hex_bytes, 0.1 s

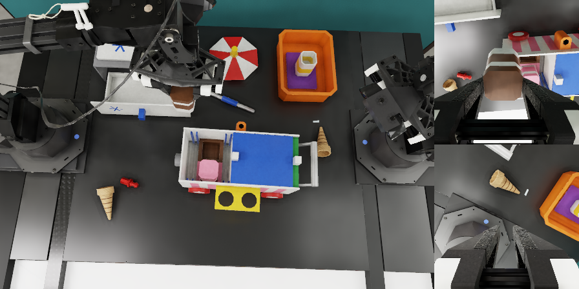R 315 559 211, -17 98 0, -47 -9 88, 17. L -60 530 245, -2 100 0, 99 2 -16, 43. Camera 791, 1 97 26, 100 -1 0

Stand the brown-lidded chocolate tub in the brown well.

800800800800800800B5E7A78628297F48027C2FFF
